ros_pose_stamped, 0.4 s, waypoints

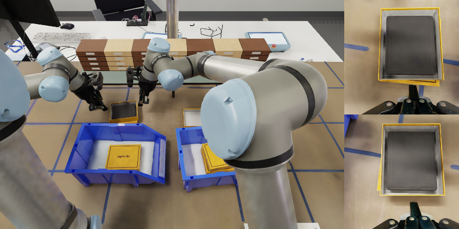R 599 144 84, -6 33 -94, 99 17 0, 0. L 572 305 82, 5 -34 -94, -99 -16 0, 0. Camera 0 0 759, 62 0 -78, 0 -100 0
right_pose: {position: {x: 0.5987, y: 0.1438, z: 0.0840}, orientation: {x: -0.636, y: -0.752, z: -0.111, w: 0.131}}
right_gripper: {position: 0.0000}
left_pose: {position: {x: 0.5720, y: 0.3051, z: 0.0824}, orientation: {x: 0.751, y: -0.637, z: 0.132, w: 0.115}}
left_gripper: {position: 0.0000}

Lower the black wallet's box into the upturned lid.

right_pose: {position: {x: 0.5994, y: 0.1450, z: 0.0679}, orientation: {x: -0.638, y: -0.751, z: -0.111, w: 0.131}}
left_pose: {position: {x: 0.5730, y: 0.3070, z: 0.0670}, orientation: {x: 0.751, y: -0.637, z: 0.132, w: 0.112}}
